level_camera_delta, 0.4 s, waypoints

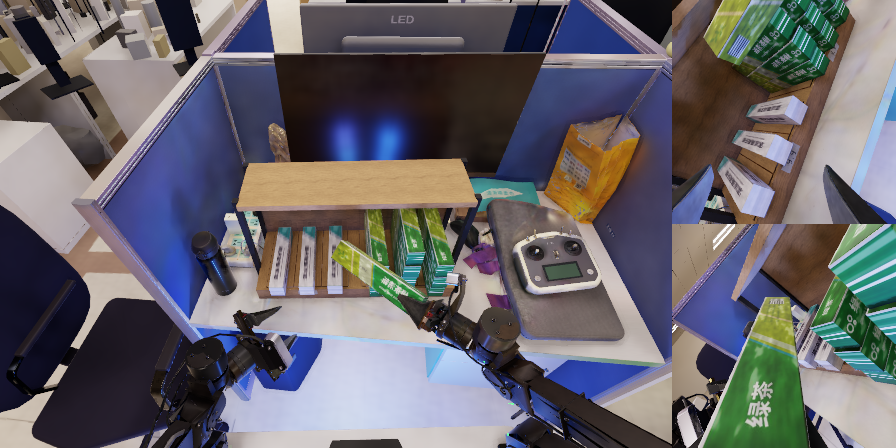R 122 631 350, -76 6 64, 45 77 46, 33. L -137 698 328, 65 18 74, 40 76 -52, 74. Camera 849, -2 75 66, 100 3 0

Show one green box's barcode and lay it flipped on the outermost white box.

R508511469478473519489 L532482502529527515492
